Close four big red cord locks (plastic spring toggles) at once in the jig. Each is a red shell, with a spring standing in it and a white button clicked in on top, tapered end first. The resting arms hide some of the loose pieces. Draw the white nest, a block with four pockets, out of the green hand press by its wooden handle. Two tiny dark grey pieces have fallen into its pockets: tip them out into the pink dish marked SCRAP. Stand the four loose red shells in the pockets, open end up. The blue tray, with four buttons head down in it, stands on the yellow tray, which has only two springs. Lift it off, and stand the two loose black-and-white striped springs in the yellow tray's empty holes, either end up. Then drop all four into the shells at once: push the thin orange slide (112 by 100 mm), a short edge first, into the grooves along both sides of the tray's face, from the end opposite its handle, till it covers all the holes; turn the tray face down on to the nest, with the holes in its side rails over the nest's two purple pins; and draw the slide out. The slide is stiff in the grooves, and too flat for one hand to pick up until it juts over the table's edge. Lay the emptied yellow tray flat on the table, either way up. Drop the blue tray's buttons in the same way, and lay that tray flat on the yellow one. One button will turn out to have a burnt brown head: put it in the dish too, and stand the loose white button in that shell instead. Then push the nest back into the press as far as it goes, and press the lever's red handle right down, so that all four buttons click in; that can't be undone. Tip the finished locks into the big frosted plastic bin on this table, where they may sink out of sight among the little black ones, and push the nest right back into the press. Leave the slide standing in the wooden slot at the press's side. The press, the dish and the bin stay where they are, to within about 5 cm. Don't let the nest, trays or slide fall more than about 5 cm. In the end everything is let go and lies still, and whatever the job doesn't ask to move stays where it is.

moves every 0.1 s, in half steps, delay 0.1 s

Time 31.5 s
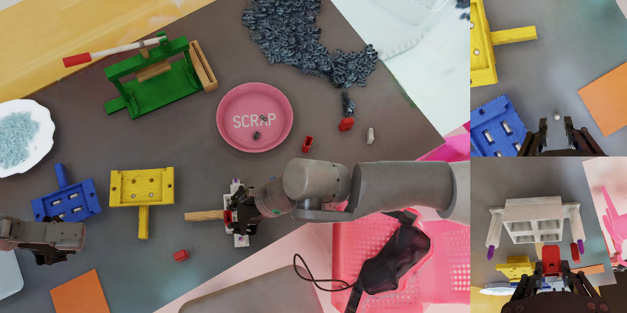C571 R488694285450586497506500400025e599634277 L409701273530595499497500400024e377609200

L485500501e501484503
L485500501501500504500e501482503
Re499480508 L483500500500500506500
Re499476510 L485500501
R501498504 L491498501
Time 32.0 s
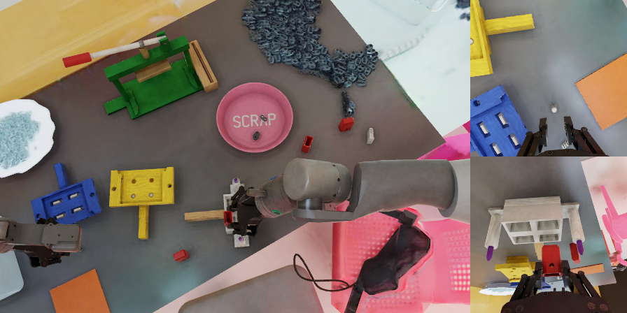C571 R488694285450586497506500400025e599632278 L406702272527596499498499400024e377607199

L495498502
L497498503
L497498503
L497498503
L497498503
L497498503
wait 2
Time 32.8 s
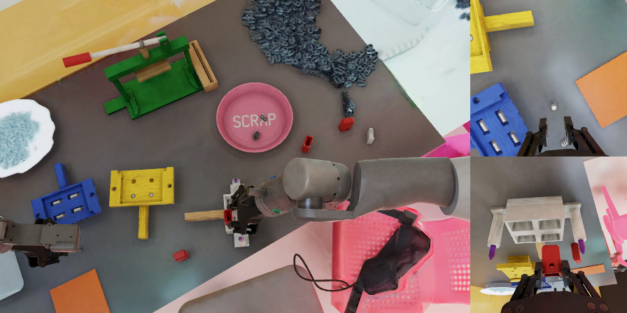C571 R488694285450586497506500400026e599631278 L405702272526596499498500400024e377607199

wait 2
R503514499499498497490 L506512500
R507524498 L513526498
R504518499 L513524494
R503516497 L509522493
R501516498 L505522498
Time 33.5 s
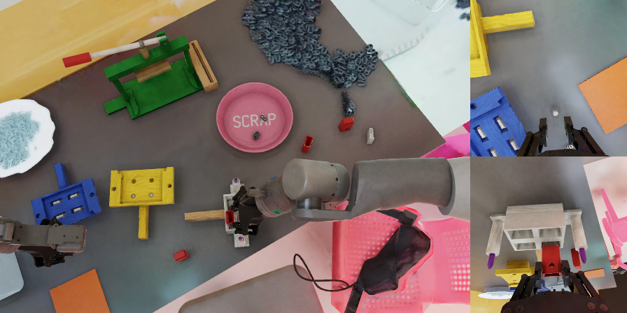C571 R488697285451587496507499400026e599631278 L407705273526597500498500400024e377608201

R501518498e498490506 L506524496
R501514498e497486508 L503520497
R501510503 L503518497
R501512503 L503518497e501494509
R499514502 L504518495e501494509
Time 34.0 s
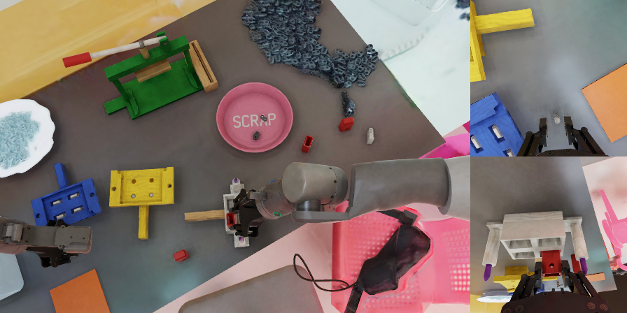C571 R488700285451587496507499400026e598630279 L408709273526596500498500400024e377609202

R501514498 L501514496
R501510498 L501508498499500502476
R501504498 L501504498500500500476
L503502499500500500487
L503502497500500500493
